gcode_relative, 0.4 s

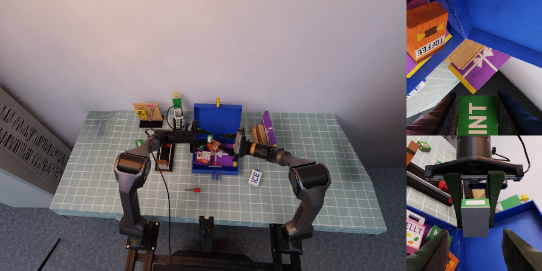R 358 -34 174, 38 90 -23, 70 -12 70, 45. L 397 29 146, 24 -89 -39, 72 -11 69, 32. Camera -126 20 1053, 50 3 -86, 2 -100 -2

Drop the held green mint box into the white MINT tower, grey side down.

T1 G91 G1 X3.4 Y0.9 Z-5.7 A-4.1 B0.8 C-7.0 S52.6
T2 G91 G1 X12.7 Y21.8 Z0.0 A7.5 B-3.4 C-1.9 S27.0
